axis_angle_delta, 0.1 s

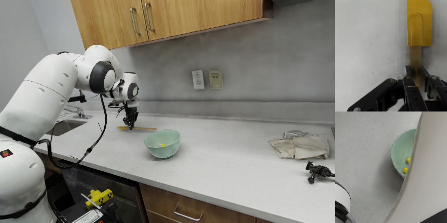R 515 532 27, -14 22 -97, 87 50 -1, 17. Camera 118 -556 467, 50 80 -32, 80 -57 -17

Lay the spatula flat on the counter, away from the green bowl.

position: 1.4 -0.3 -1.1; rotation: -0.42 -0.81 -0.41 1.2; gripper: 3.8
